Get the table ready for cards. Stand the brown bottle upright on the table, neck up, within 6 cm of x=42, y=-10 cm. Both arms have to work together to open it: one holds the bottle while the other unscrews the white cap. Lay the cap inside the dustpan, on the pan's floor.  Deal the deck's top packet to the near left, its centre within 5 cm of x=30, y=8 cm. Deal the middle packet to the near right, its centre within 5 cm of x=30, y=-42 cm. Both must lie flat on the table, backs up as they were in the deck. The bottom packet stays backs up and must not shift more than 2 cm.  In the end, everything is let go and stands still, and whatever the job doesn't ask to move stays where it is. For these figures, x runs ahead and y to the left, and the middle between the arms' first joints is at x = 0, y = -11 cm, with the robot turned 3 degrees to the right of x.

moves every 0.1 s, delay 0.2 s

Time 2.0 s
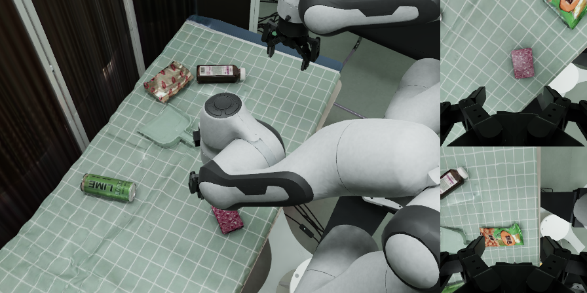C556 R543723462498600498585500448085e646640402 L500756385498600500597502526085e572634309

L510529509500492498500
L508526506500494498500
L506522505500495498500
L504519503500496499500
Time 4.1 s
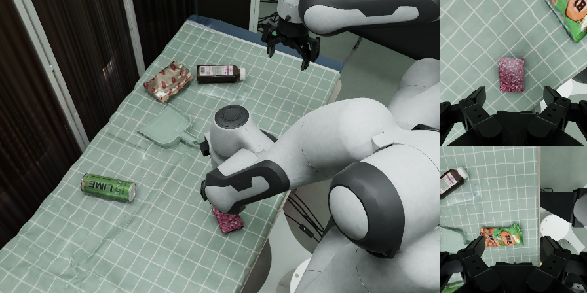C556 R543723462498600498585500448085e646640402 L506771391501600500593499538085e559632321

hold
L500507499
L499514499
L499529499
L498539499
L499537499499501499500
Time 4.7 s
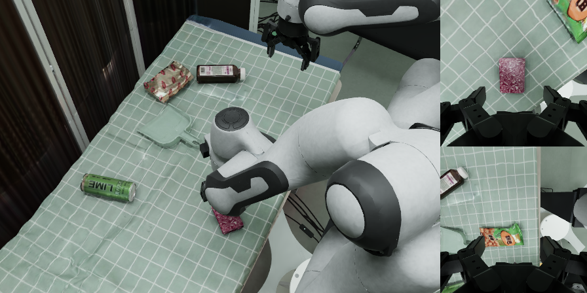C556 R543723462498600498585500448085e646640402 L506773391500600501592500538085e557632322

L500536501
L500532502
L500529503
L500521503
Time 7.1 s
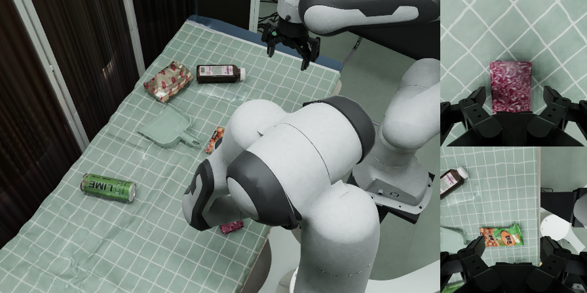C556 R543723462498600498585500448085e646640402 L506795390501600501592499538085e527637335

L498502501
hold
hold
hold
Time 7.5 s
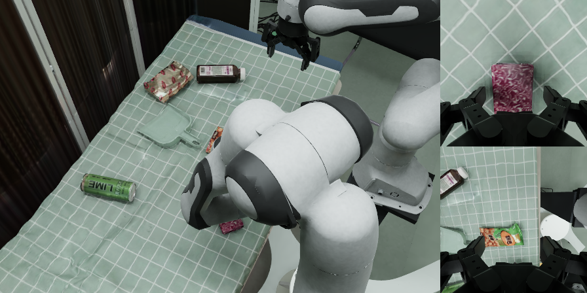C556 R543723462498600498585500448085e646640402 L505795391500600501593499538085e527638335

hold
hold
hold
L500499499499501500460
L500499499499501500460
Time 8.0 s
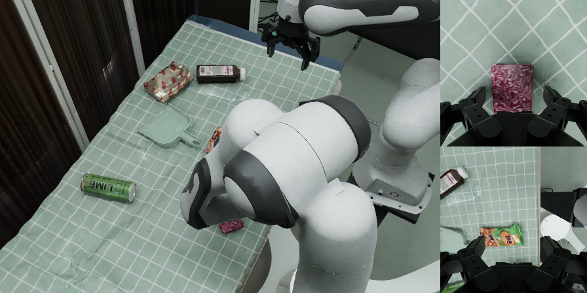C556 R543723462498600498585500448085e646640402 L505795391500600501593499538085e526638335

L500499499500501500463
L500499499500501500472
L500499499500501500481
L500499499500501500490
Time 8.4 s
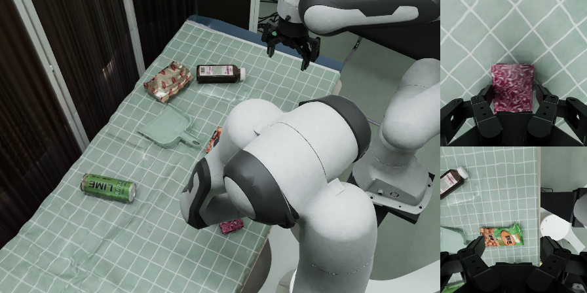C556 R543723462498600498585500448085e646640402 L505795391500600500593499538060e526638335

L500499499500501500490
L500499499500501500490
hold
hold
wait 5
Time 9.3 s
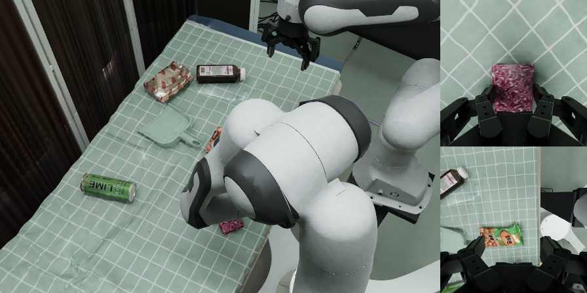C556 R543723462498600498585500448085e646640402 L505795391500600500593499537055e526638335

hold
L500497499
L500494499
L498487494
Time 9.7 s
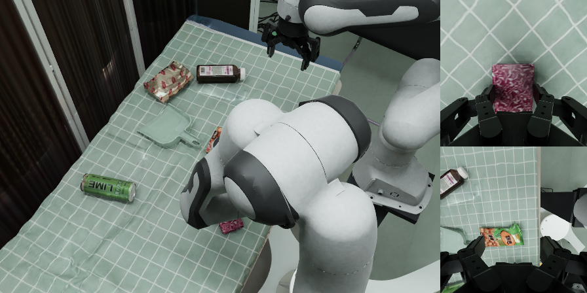C556 R543723462498600498585500448085e646640402 L505795391501600500593499537055e526638335

L495482489
L489479476
L483478464
L479484454499500503490
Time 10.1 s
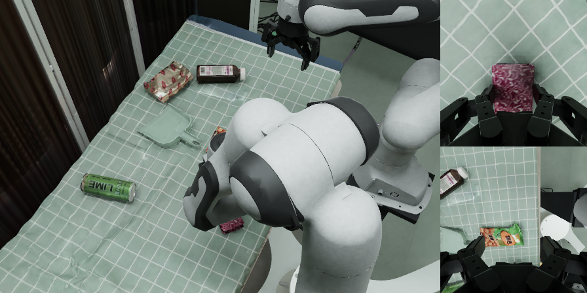C556 R543723462498600498585500448085e646640402 L505793390503600501593497537055e529636333

L477489450499500504490
L479493454499500503490
L480499455
L480503459
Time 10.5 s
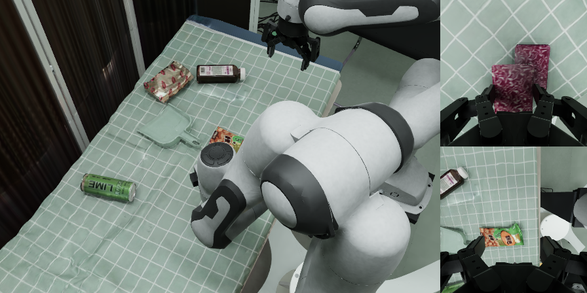C556 R543723462498600498585500448085e646640402 L499789379502600500593498537055e538634329

L481506463
L483510470
L486512477
L489514483
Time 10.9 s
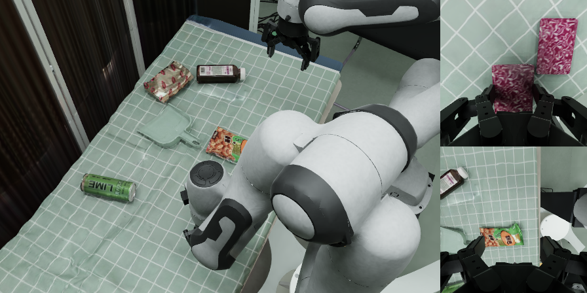C556 R543723462498600498585500448085e646640402 L494790367502600499593499538055e539633327

L492514489
L495512495
L497512499
L498512501
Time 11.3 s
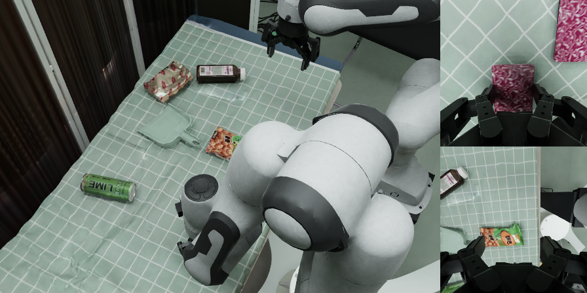C556 R543723462498600498585500448085e646640402 L491792360501600498593500536055e535633326

L498512502502498501490
L498513503502498501490
L499512506503498500490
L499512508503497500490
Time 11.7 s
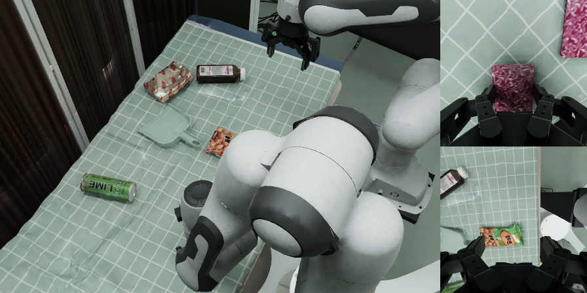C556 R543723462498600498585500448085e646640402 L490794358500600498594500535055e530634325

L499509509503497500490
L499507509502498500490
L499505509
L499504509
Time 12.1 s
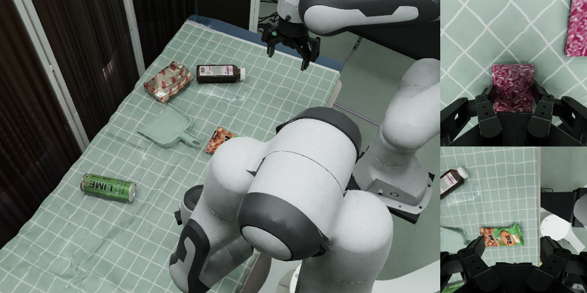C556 R543723462498600498585500448085e646640402 L490797358501600498593500536055e526635325

L499503508
L499503507
L499503507
L499503507
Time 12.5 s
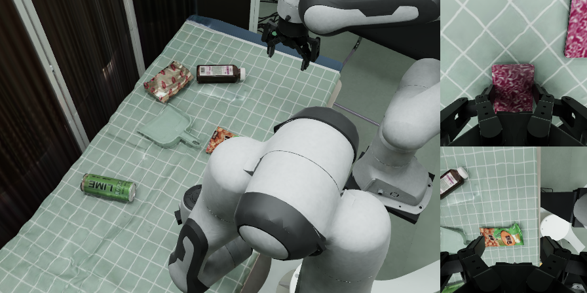C556 R543723462498600498585500448085e646640402 L490797358501600499594500535055e525636325

L499503507
L499503507
L499503505
L500502503
hold
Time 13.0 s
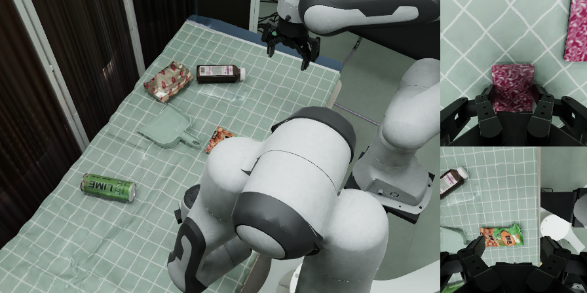C556 R543723462498600498585500448085e646640402 L490797359500600499593500536055e524636326

hold
hold
L499500500500499501530
L500500500500499500530
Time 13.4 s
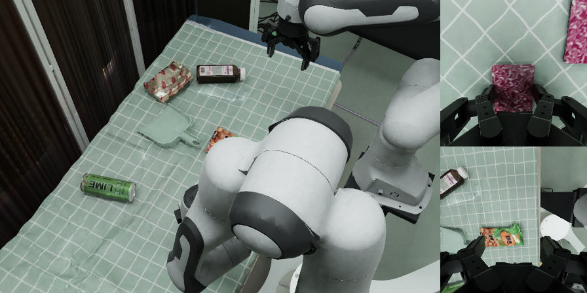C556 R543723462498600498585500448085e646640402 L490798360501600500593499537055e523636326

L500500500500500500528
L500500501500500500520
L500500501500500500511
hold
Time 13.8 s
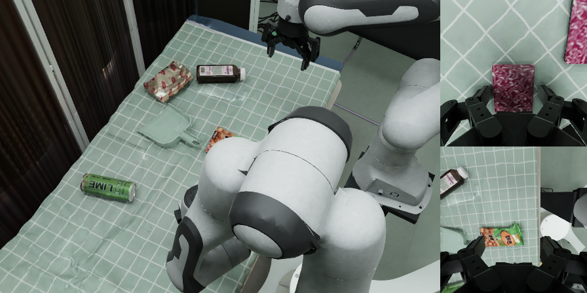C556 R543723462498600498585500448085e646640402 L490798360500600500593500537078e523636326

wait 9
R499501499 L500498500
R499501497500499500500 L500496500
R494507488500495500500 L500487499
R489512479500492500500 L499478498
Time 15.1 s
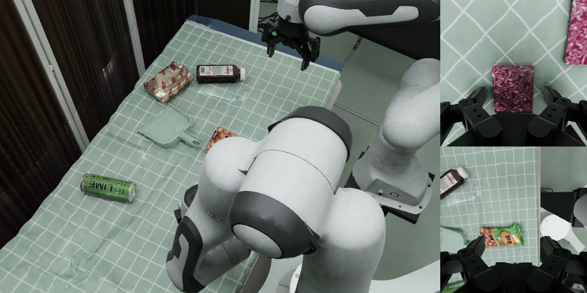C556 R543723462498600498585500448085e646640402 L490798360500600500593500537085e524636326

R483518468500487500500 L496468492499505501500
R479524461500485500500 L495460485498508501500
R477526459500484501500 L494457481498510502500
R477528459500483501500 L493454480498512502500
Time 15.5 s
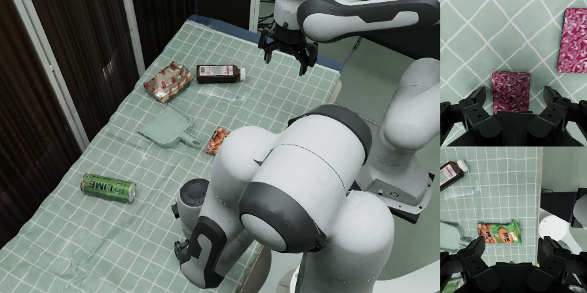C556 R541725456500600498589500454085e646640403 L489794363502600502592497539085e530635326

R477528459499483501500 L492453480498513502500
R477528459499483501500 L492452480499514502500
R482522469499487501500 L494462482499511502500
R482522469499487501500 L493462484500512501500
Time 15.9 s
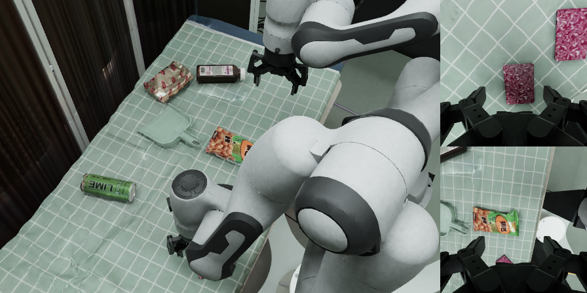C556 R535731444500600499595500469085e644638406 L486783360501600501595498530085e547632323

R481523467499486501500 L493461484500514500500
R478525462499484501500 L491457483500516500500e552508488
R482522469499487501500 L492464486500513500500e543507492
R482523467499487500500 L491462485499514501500
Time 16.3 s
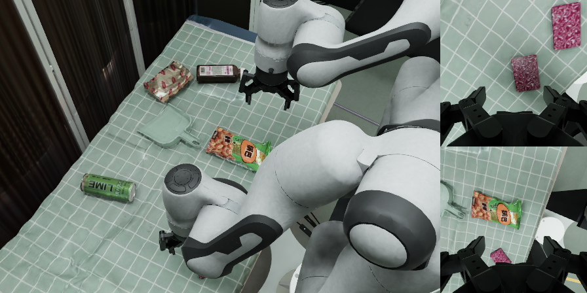C556 R529736435500600500598500481085e640636409 L482772357500600501598499519085e560632319

R481524466498486500500 L491462483499514500500
R478525462498484500500 L489458481499516500500
R481521468498487500500 L490465482499513500500
R479521467498487500500 L491468482499512500500
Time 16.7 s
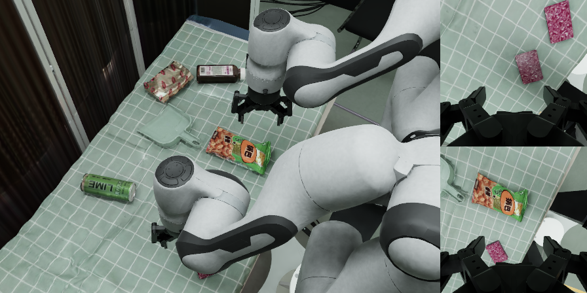C556 R525742426500600500600500494085e635634411 L479762355500600501600500507085e569634316

R477521465498486500500 L493471483498512499500
R474523461498484500500 L493471483498512499500
R478519467498487500500 L495476485498510499500
R478521466498487500500 L496481486499508499500
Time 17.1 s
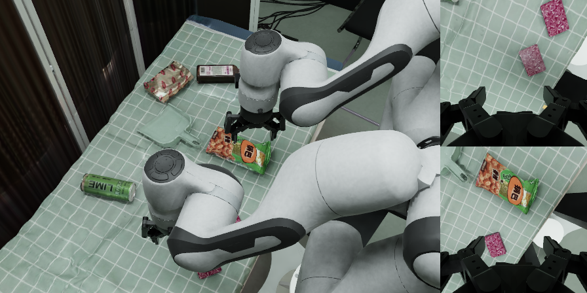C556 R520747417500600501600500507085e628633413 L476753353499600501600501497085e574635314

R477522465499486500500 L499485487499507499500
R475524461499485500500 L500487487499507499500
R479521468499487500500 L501489488498506499500
R479525469499488499500 L501492489498505499500
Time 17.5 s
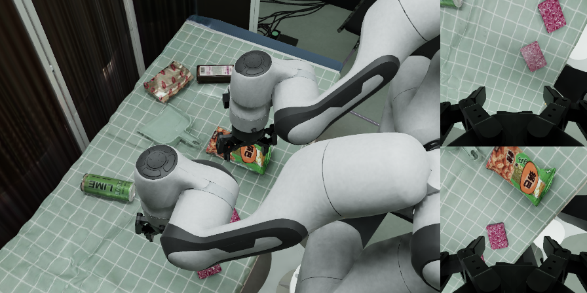C556 R515753407500600500598500520085e619632414 L473748352499600502600501491085e575635313

R479527473500489499500 L502494490498504499500
R479528474500490500500 L503495490498503499500
R482524478500492500500 L503496490499503499500
R485523482500494500500 L503496490
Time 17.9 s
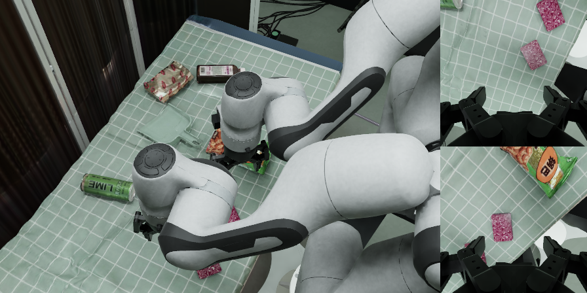C556 R511758398500600500595500530085e609632414 L473747351499600501599501489085e576636313

R487521486500496500500 L503496491
R489519488 L503496491
R490518489 L503496491
R491516489 L503496491
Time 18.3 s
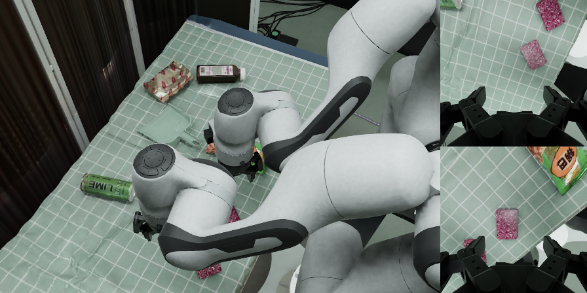C556 R508764394501600500593499536085e601632414 L473747351500600501599501488085e576636313

R492513490 L503496491
R492512491 L503496492
R493512492 L502497494
R493513492 L502499497
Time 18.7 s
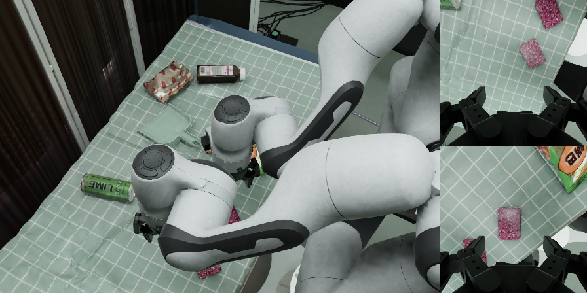C556 R507768392501600499593499537085e596633414 L473747350500600501599500487085e576636313

R494511493 L502500499
R494508494 L502501499
R495506495 L501501499
R495504495 L501501499
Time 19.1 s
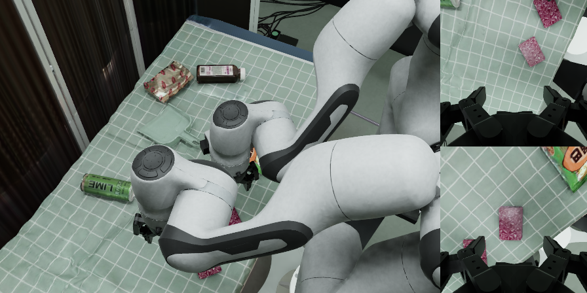C556 R506770391501600500593499537085e594634415 L473746349500600501599500486085e577636313

R495504496 L501501499
R496504496 L501501499
R496504496 L501501499
R496504496
R496504496
R496504496
R497504496
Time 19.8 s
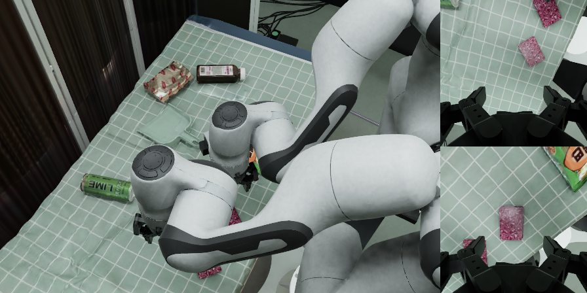C556 R506770391501600499593499537085e593634415 L473746349500600501599500486085e577636313

R498503497
R498502499
hold
hold
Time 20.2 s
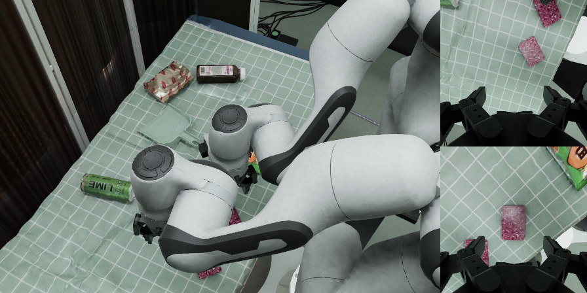C556 R505771389500600500593500537085e592634415 L473746349500600501599500486085e578636313

R500499501
R500498502
R500498502
R501498502
R501499502
R501499502
R501499502
R501499502
R501499502
R501499502
R501499502
R501507501
R501514501
R501529500
R501542500
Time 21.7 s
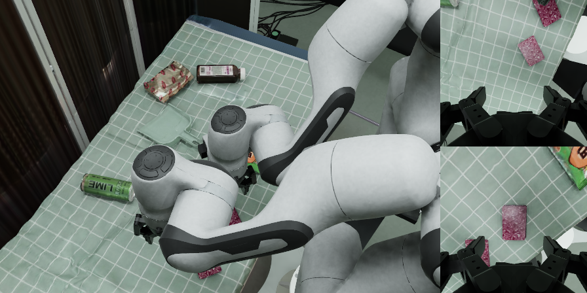C556 R504772389500600500593500537085e590635415 L474746349500600500599500486085e578636313

R502541500
R501541500
R500536499499502499500
R499531499
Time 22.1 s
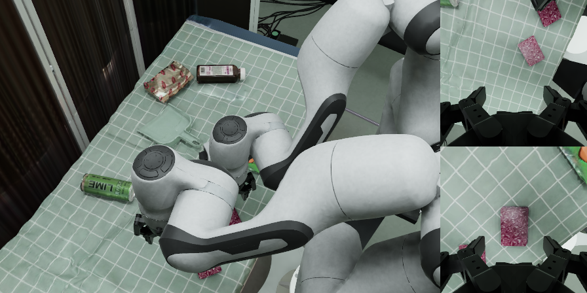C556 R505781389500600500593500537085e584637415 L474746349500600500599500486085e578636313

R499523498
R497519498
R496516498
R496515499
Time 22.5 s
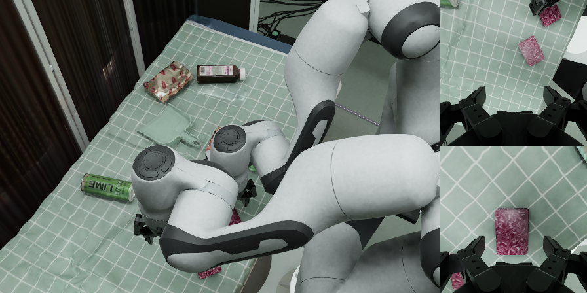C556 R506789389501600500593500536085e576640416 L474746349500600500599500486085e578636313

R496514499
R496513499
R496512499
R496512499
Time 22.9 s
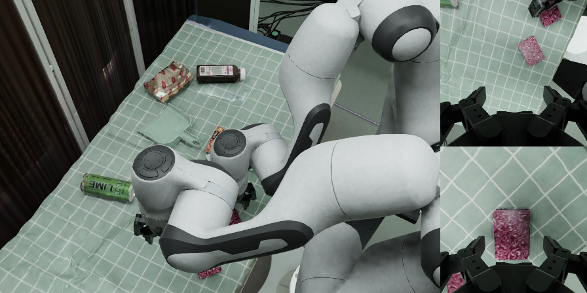C556 R506793389501600499593500536085e573642416 L474746349500600500599500486085e578636313

R497511499
R497509500
R497506500
R496504500
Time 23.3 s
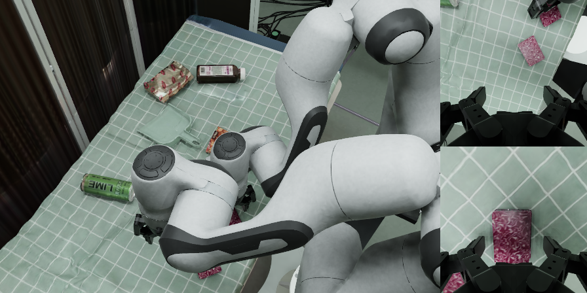C556 R506795389501600499593500536085e571644416 L474746349500600500599500486085e578636313

R496503500
R496502500
R497503500
R497503500
R497503500
R497503500
R497503500
R497502499
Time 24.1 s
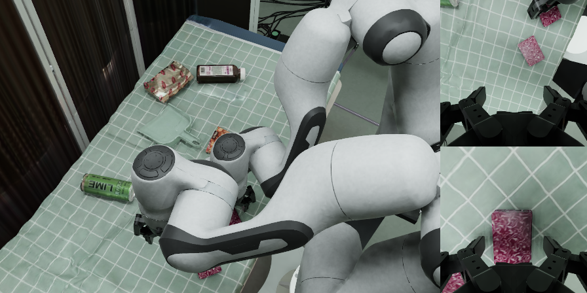C556 R505796389501600499593500536085e570644416 L474746349500600500599500486085e578636313

R498502499
hold
hold
hold
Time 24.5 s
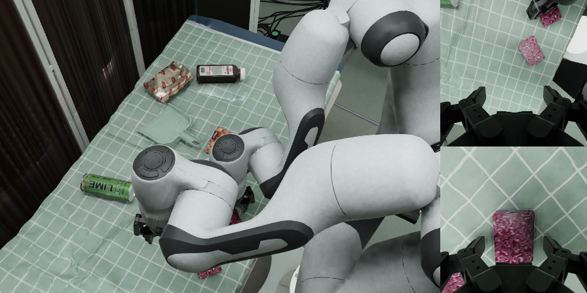C556 R505797389501600499594500535085e569644416 L474746349500600500599500486085e578636313

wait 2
R500499500500500500492
R500498500500500500492
R500498500500500500495
hold
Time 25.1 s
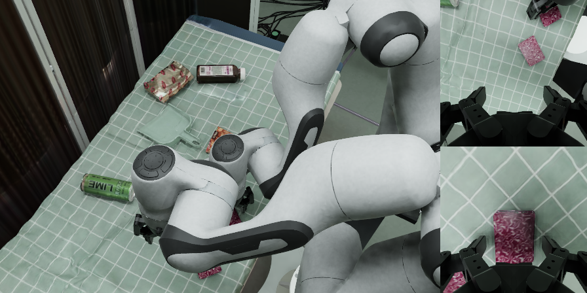C556 R505797389501600499594500535079e569645416 L474746349500600500599500486085e578636313

hold
hold
R501499500500500500468
R501499500500500500468
R501499500500500500472
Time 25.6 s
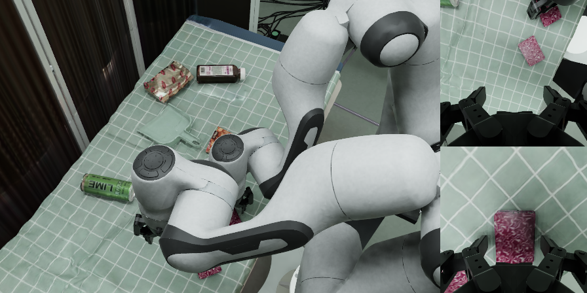C556 R504797389500600499594500535075e569645416 L474746349500600500599500486085e578636313

R501499500500500500482
R501499500500500500490
R501499500500500500490
R501499500500500500490
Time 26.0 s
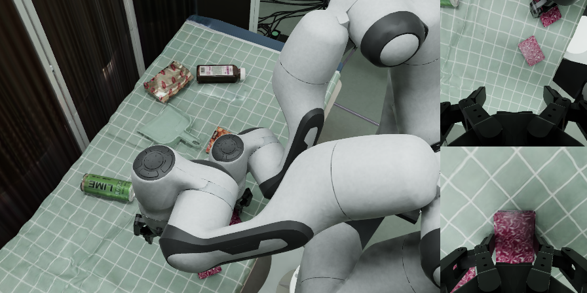C556 R504796389500600499594500535055e570644416 L474746349500600500599500486085e578636313

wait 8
R501496500
R501493500
R502482501
R503472502
R506459507
R509449513
R516450527
R523454538
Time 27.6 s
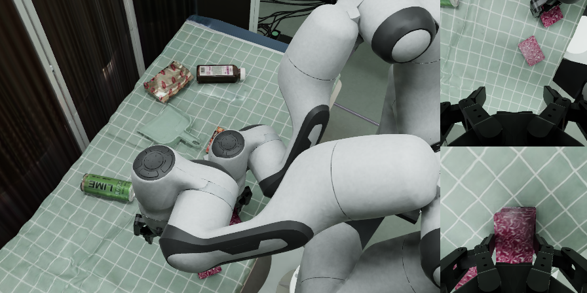C556 R503790388499600499594501534055e575641416 L474746349500600500599500486085e578636313

R529469546
R533482549
R534491549
R533496549
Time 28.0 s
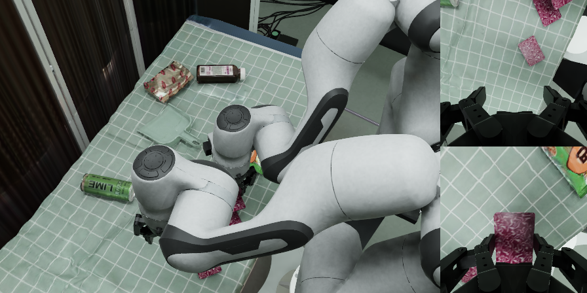C556 R507778397499600499594501534055e588635416 L474746349500600500599500486085e578636313

R531497548
R529497548
R522497536
R521497536
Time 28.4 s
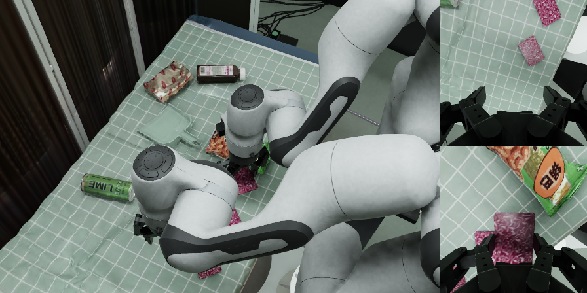C556 R516777410500600500594500534055e597633417 L474746349500600500599500486085e578636313

R521498537
R523498542
R519498535
R519498536
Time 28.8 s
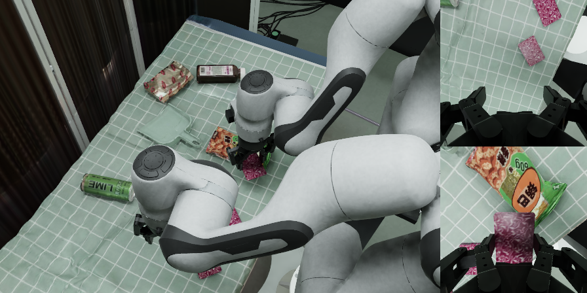C556 R522777421501600500594499534055e602632418 L474746349500600500599500486085e578636313

R520498537
R522499542
R518499534
R519499536
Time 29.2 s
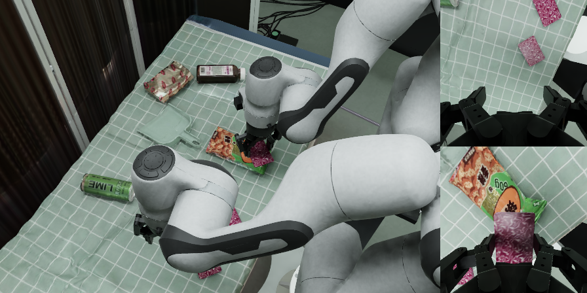C556 R528777431502600500594499534055e606632419 L474746349500600500599500486085e578636313

R520499537
R523499543500497502490
R519499536501497501490
R520499538501497501490
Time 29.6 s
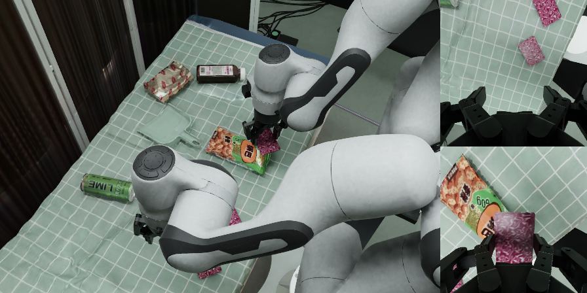C556 R533777441501600499594499533055e609631420 L474746349500600500599500486085e578636313

R521499539501497501490
R523500544501497501490
R519500536501497501490
R520504536
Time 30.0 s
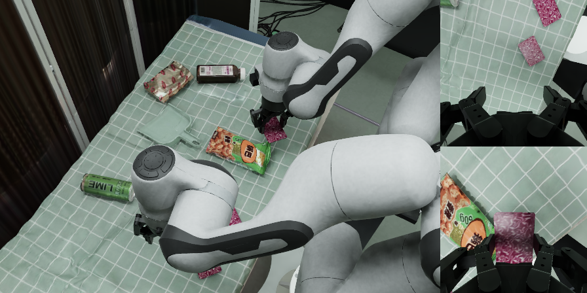C556 R539777451501600499594499533055e611631421 L474746349500600500599500486085e578636313

R520509537500497501490
R519511535500497501490
R518522534
R516531530
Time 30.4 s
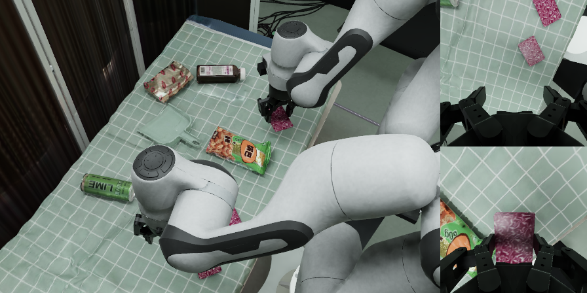C556 R544778461500600499594500533055e612631423 L474746349500600500599500486085e578636313

R512532523501497499490
R510535518500497498490
R507533514500497498490
R504531513500497499490
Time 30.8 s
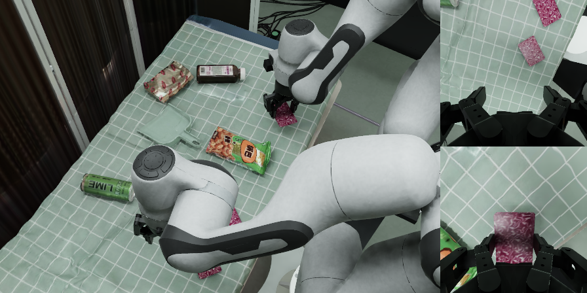C556 R548783468499600499594501533055e607632427 L474746349500600500599500486085e578636313

R502527513
R501520512
R499518511
R498516510
